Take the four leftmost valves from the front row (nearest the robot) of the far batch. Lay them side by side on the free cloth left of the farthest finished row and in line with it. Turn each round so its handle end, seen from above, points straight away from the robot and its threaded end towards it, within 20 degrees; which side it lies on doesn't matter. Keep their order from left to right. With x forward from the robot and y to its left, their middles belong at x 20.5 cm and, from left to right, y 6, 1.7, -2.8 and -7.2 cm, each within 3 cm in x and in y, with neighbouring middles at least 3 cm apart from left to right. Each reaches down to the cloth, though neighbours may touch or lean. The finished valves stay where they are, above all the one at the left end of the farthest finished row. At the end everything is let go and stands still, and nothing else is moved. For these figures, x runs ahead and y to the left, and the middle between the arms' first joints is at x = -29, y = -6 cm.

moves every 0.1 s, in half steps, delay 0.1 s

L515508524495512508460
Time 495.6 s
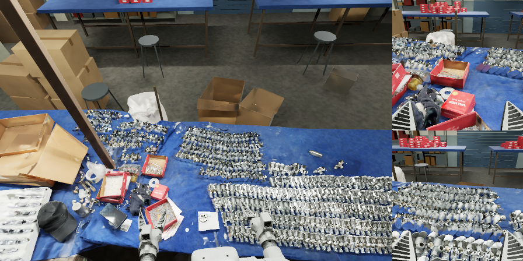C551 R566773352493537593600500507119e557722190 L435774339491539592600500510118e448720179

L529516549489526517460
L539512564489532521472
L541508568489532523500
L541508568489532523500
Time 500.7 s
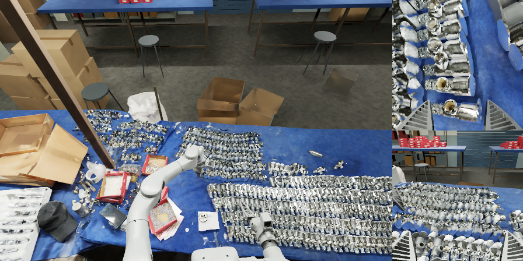C551 R566773352493537593600500507119e557722190 L500814414511598516471518406071e448695336

L499510498
L497506499500500500462
L497506499500500500462
L497504499500500500483
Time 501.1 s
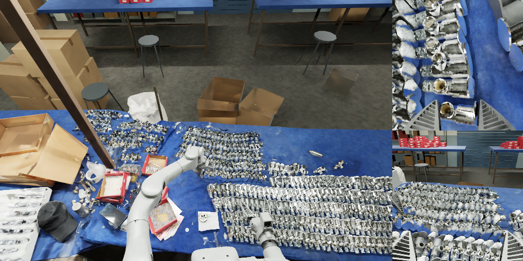C551 R566773352493537593600500507119e557722190 L501815414511598516471518406051e448696336

L497504499500500500485
L497504499500500500485
L497504499500500500485
L497494499
L497484499e496480501
L494466500e492468501
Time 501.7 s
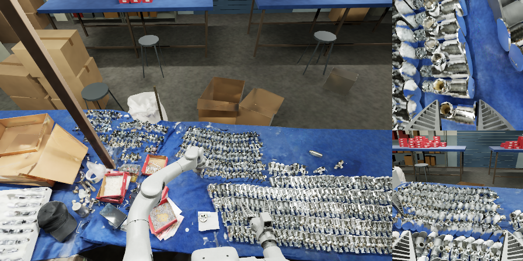C551 R566773352493537593600500507119e557722190 L501815413511598515471518406050e447695336

L491446510
L490464508
L494486502
L497496499
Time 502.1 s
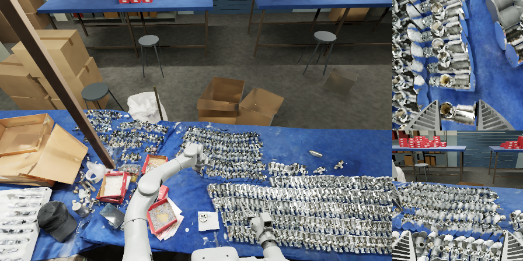C551 R566773352493537593600500507119e557722190 L500809414511598516471519406050e446691336

hold
hold
hold
hold
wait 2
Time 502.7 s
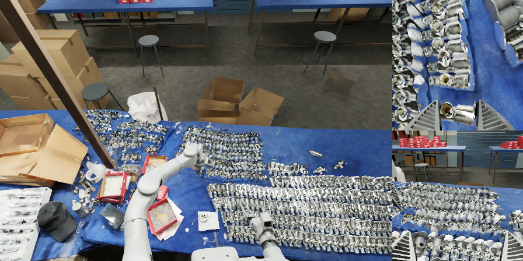C551 R566773352493537593600500507119e557722190 L499809414511598516471518406050e446690336

hold
L500470500503518503490
L500440500507534506490
L494438502509540507490
L489452500509540507490
L485470495507540506490
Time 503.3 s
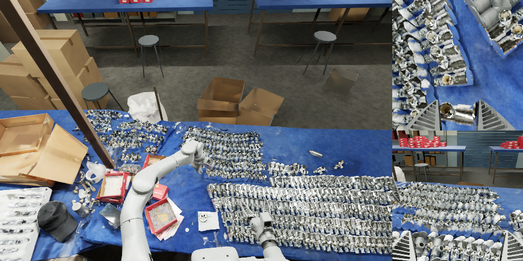C551 R566773352493537593600500507119e557722190 L499799413511598517451521415050e442684336

L485480493505540507490
L481492488505540509490e490474495
L482498486505542509490e492476495
L484492487505542507490
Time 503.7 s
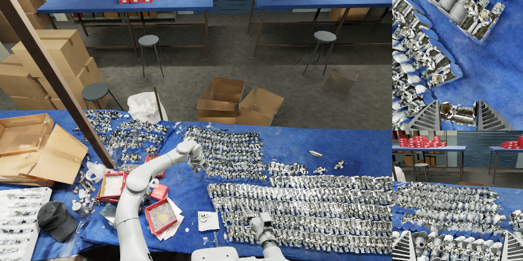C551 R566773352493537593600500507119e557722190 L496797411511598517428520433050e438679335

L479496484503540507490
L476500481501540508490
L475500479503540507490
L473498478503540507490
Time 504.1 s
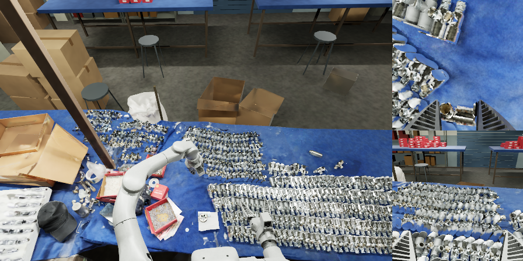C551 R566773352493537593600500507119e557722190 L492796407510598516411516456050e435676334

L471498475500540506490
L471500475498542507490
L467502476498540507490
L467500474498540507490
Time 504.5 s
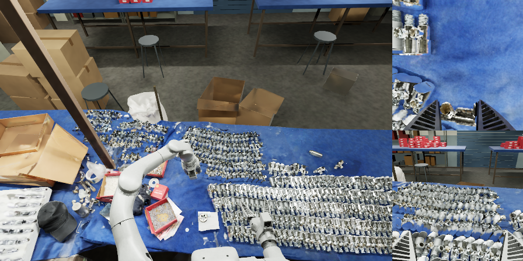C551 R566773352493537593600500507119e557722190 L486796402509599513402511484050e433674333

L466500472498540507490
L466500472496540508490
L466500472496540506490
L468502471496540506490
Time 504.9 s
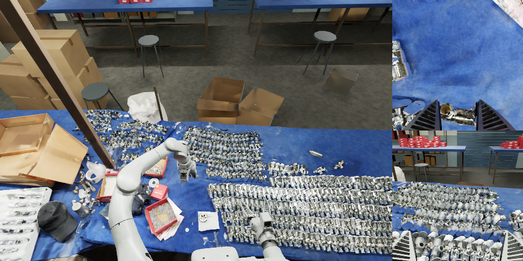C551 R566773352493537593600500507119e557722190 L480796397508599510401507512050e432673332

L472500470496540506490
L470500471495540504490
L469500469493540505490
L468506465491538505490
